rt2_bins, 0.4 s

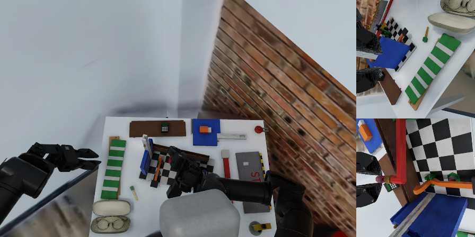R 433 49 128, 65 24 -72, 17 88 45, 13. L 351 350 225, 20 -56 -80, 85 51 -15, 24. Camera 75 47 1248, 41 -1 -91, 1 -100 2

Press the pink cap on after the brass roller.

0 126 128 129 128 128 128 255 128 128 128 128 128 128 187
